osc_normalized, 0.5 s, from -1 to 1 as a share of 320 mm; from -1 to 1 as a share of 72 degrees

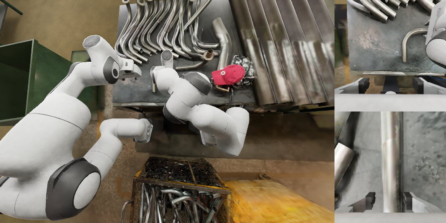R 541 75 46, 27 6 -96, -96 -5 -27, 49. L 324 306 297, -3 -1 -100, 4 -100 1, 78. Camera 35 -9 865, 12 10 -99, 2 -100 -10

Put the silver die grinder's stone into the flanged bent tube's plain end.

[-0.040, -0.031, 0.268, -0.048, 0.076, 0.108, -0.62, 0.000, 0.000, 0.000, 0.000, 0.000, 0.000, -1.00]
